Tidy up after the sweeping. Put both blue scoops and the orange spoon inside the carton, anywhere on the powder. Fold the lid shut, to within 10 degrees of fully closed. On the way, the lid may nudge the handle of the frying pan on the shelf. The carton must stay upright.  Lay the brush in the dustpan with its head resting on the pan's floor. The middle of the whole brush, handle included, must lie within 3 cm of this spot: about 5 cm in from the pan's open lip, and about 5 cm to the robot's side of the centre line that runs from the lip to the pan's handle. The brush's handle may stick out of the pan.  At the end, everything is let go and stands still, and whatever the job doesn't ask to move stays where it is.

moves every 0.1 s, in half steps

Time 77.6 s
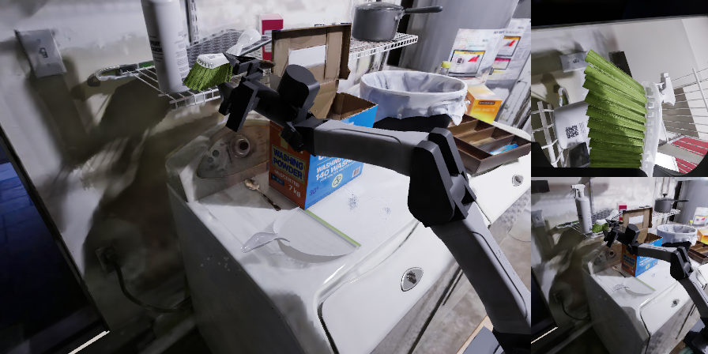C535 R473544420414464536537407498055

R591510491494488500490
R591484445500490506490
R585464407504488507490
R576454389504486507490
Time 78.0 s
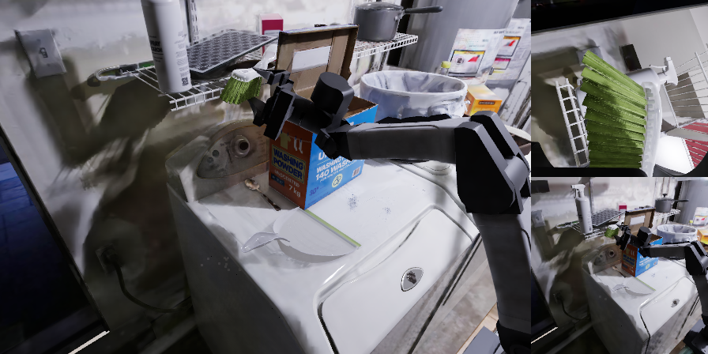C535 R489550415411471536533406507055

R575468393503486503490
R578484403502486499490
R575512414501488496490
R570540426499488490490
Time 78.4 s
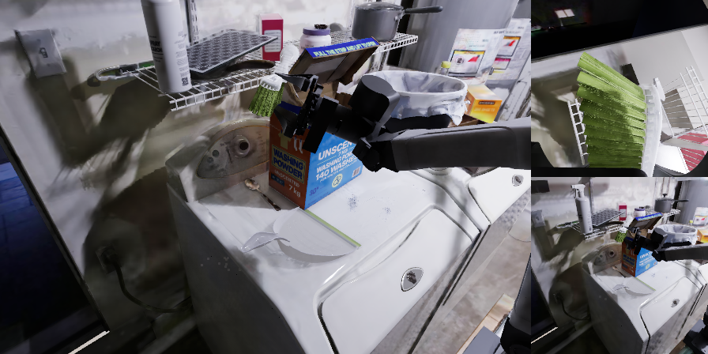C535 R501548397408473528531405510055

R564570446498490486490
R559590458497492482490
R548600471499494480490
R541604477501496479490
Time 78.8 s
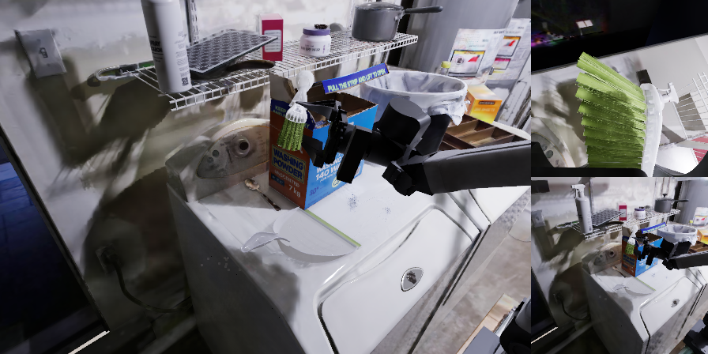C535 R511561388405482524522403514055

R528594489504498482490
R519586495505500486490
R511564501506500492490
R505548505507500496490
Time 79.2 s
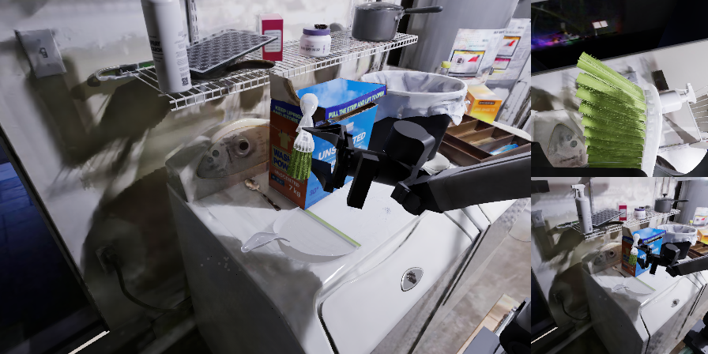C535 R515572385403488523516402514055

R501532510505502497490
R497530513
R495528514
R495528514
